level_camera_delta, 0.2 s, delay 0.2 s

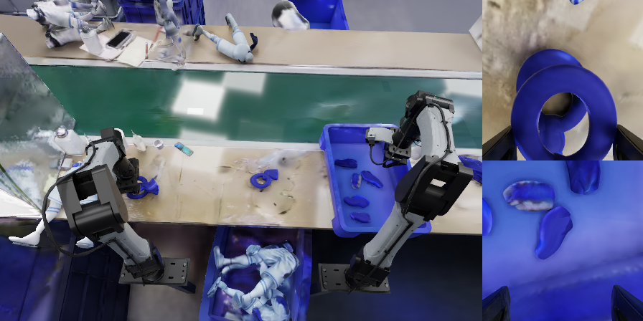R 499 769 459, -1 100 -2, 32 2 95, 70. L -364 864 399, -1 100 3, -22 -3 98, 67. Camera 922, 1 87 50, 100 -1 0

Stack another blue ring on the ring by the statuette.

R500500500500500500501 L500523495495498498459
